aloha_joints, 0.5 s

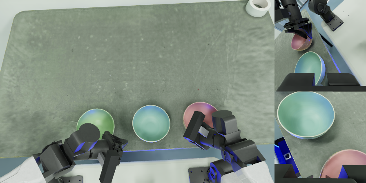R joints 12 33 25 -47 -23 -41, 148 -228 65, 42 49 -76, 84 -52 13, 26. L joints -58 54 35 -18 24 61, 129 29 142, 4 -84 -55, -74 34 -58, 0. Camera -2 -14 862, 40 -2 -92, -7 -100 -1
[-1.009, 0.947, 0.615, -0.312, 0.425, 1.060, 0.00, 0.218, 0.580, 0.429, -0.818, -0.401, -0.721, 0.36]

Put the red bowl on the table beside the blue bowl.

[-1.009, 0.947, 0.615, -0.312, 0.425, 1.060, 0.00, 0.044, 0.586, 0.686, -1.140, -0.494, -0.886, 0.36]
